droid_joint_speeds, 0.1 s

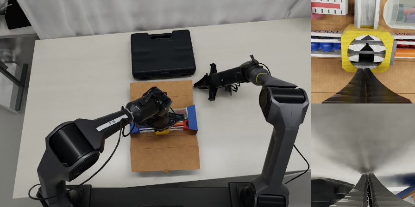R joints -8 137 -84 61 59 55, 439 -168 17, 10 74 -66, -99 16 3, 0. L joints -49 117 -81 -5 59 -53, 241 -7 76, -5 -4 -100, 11 -99 3, 0. Camera -2 1 868, 39 1 -92, -1 -100 -2

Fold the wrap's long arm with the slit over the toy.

[0.00, 0.00, 0.00, 0.00, 0.00, 0.00, 1.00, 0.03, -0.04, 0.08, -0.07, -0.07, 0.05, 1.00]
